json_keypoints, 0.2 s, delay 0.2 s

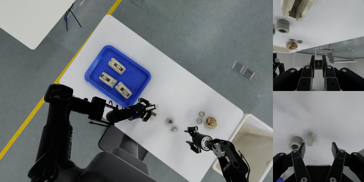R 277 -238 112, -20 19 -96, -75 -66 3, 61. L 308 33 147, 58 -58 -57, 70 71 0, 17. Camera 306 148 1003, 3 2 -100, 56 -83 0
{"right": {"points": [300.5, -260.2, 227.3, 307.8, -211.2, 110.7, 246.4, -264.7, 112.8]}, "left": {"points": [237.7, 102.0, 215.4, 320.6, 45.6, 147.0, 294.9, 19.5, 147.1]}}

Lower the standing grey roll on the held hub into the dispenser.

{"right": {"points": [309.4, -245.9, 241.2, 316.1, -188.0, 128.7, 252.0, -238.5, 128.5]}, "left": {"points": [237.6, 102.0, 215.3, 318.6, 43.5, 147.0, 296.9, 21.5, 147.1]}}
